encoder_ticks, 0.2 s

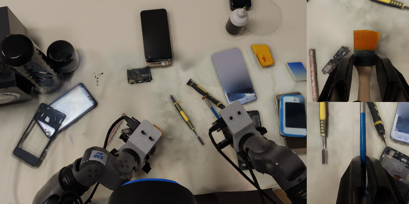R joints -9 -60 10 -34 68 60 -11, 220 -165 46, 44 29 -85, 52 -86 -2, 7. L joints -27 31 -33 -38 -95 74 73, 195 19 44, 45 -37 -81, -64 -77 -1, 26. Camera 107 7 958, 19 0 -98, -2 -100 0
1949,1370,2161,1659,2825,2732,1923,7,1742,2404,1670,1617,962,2892,2879,26

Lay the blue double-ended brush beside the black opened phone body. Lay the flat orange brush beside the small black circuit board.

1996,1333,2143,1652,2791,2697,1973,0,1768,2404,1629,1582,968,2893,2886,19
